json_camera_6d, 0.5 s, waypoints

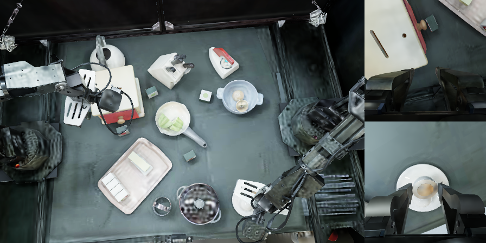R 221 224 826, 3 27 96, 92 37 -13, 36. L -269 -37 788, 0 28 96, -17 95 -28, 34. Camera 909, -1 -27 -96
{"right": {"position": [0.221, 0.224, 0.826], "rotation": [0.388, -0.891, 0.235, 0.921, 0.367, -0.127], "gripper": 0.036}, "left": {"position": [-0.269, -0.037, 0.788], "rotation": [0.985, 0.162, -0.051, -0.170, 0.946, -0.275], "gripper": 0.034}}

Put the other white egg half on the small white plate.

{"right": {"position": [0.221, 0.227, 0.839], "rotation": [0.387, -0.895, 0.221, 0.921, 0.366, -0.131], "gripper": 0.000}, "left": {"position": [-0.269, -0.037, 0.788], "rotation": [0.985, 0.163, -0.049, -0.170, 0.946, -0.275], "gripper": 0.033}}
